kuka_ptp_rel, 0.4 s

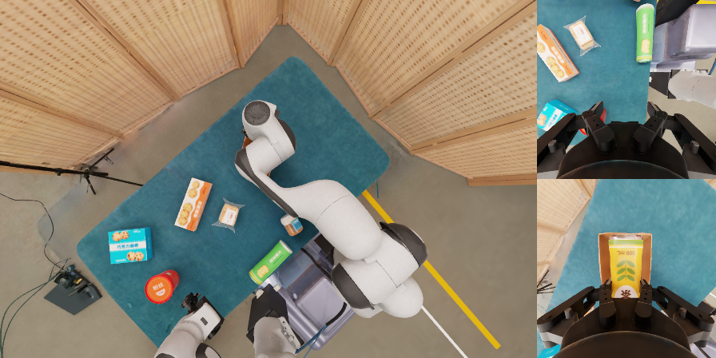R joints 4 19 -10 -104 4 122 8, 631 -300 219, -1 0 -100, -87 -49 1, 46. L joints -1 -40 0 -154 -1 112 45, 324 240 297, -3 -1 -100, -100 1 3, 85. Camera 468 -185 1191, 3 -3 -100, -68 -73 0

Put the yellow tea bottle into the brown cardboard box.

R: PTP_REL {A1 -0.21, A2 2.58, A3 0.48, A4 -2.15, A5 0.54, A6 4.72, A7 -0.20}
R: GRIP(34.7)
